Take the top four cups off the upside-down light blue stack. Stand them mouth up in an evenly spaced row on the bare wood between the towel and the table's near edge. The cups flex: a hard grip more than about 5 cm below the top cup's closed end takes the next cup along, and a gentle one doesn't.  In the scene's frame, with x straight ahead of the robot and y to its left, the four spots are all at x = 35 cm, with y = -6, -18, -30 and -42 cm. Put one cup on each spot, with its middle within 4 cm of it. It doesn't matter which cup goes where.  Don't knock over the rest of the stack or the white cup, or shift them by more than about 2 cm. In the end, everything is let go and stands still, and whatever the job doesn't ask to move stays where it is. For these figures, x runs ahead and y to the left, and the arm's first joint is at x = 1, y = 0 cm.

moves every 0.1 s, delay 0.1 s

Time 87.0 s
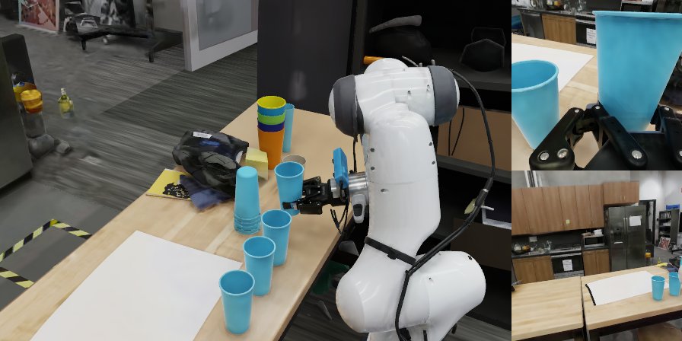C532 R521710540403524509509499600052e562600463

R500530502499501504490
R499518503500501504490
R499513503500501504490
R499509503500501504490
R499508503500501504490
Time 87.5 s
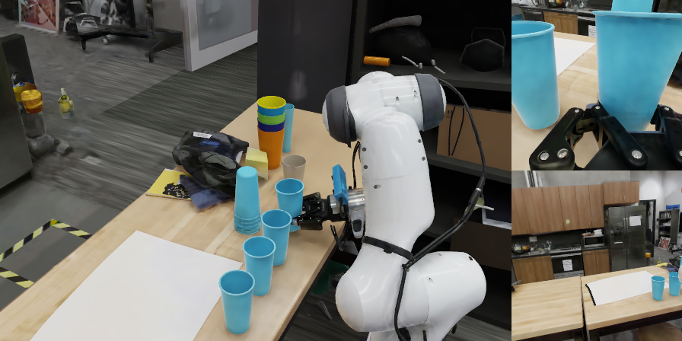C532 R521721541403524508508499600052e560606471

R499507502500501504490
R499506502500502504490
R499506501500502504490
R498505501500502504490
R498505501500501504490
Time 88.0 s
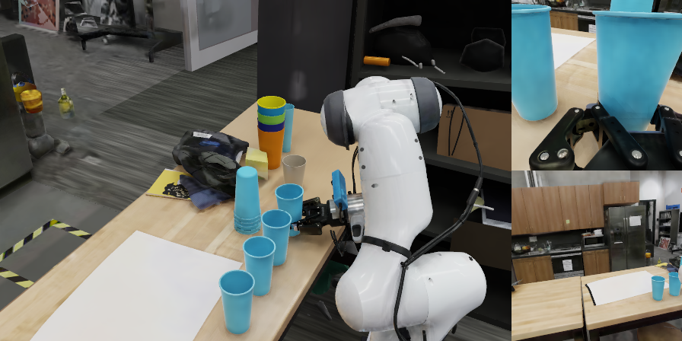C532 R521724541403524508508499600052e560609473

R499504501500501503490
R499504501500502503490
R499504501
R499504501
R499504501
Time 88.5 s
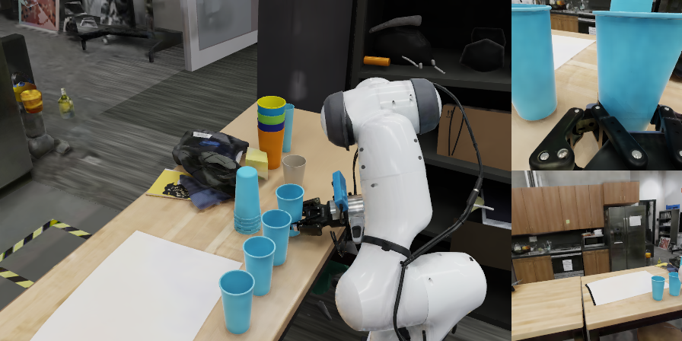C532 R521724541403522508508499600052e560610474

R499504501
R499504500
R499504499
R499504499
R499504499
